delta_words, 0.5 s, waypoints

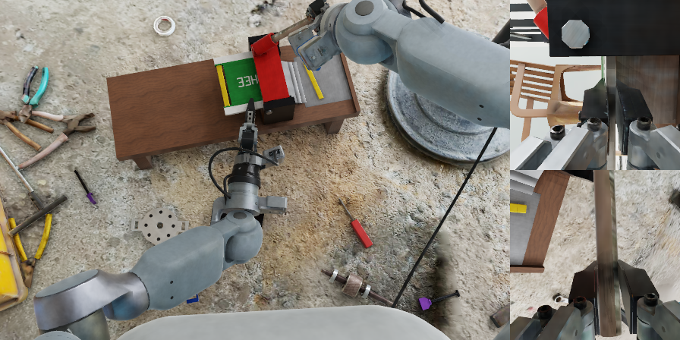R 113 883 587, -18 79 59, -53 -58 61, 15. L -8 1003 460, 8 1 100, 0 100 -1, 6. Camera 1197, 0 96 29, 100 0 0

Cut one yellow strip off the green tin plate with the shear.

R left 9 up 11 near 2 tipaway 1 tipright 5 close 15 L right 3 up 3 away 1 tipaway 0 close 6
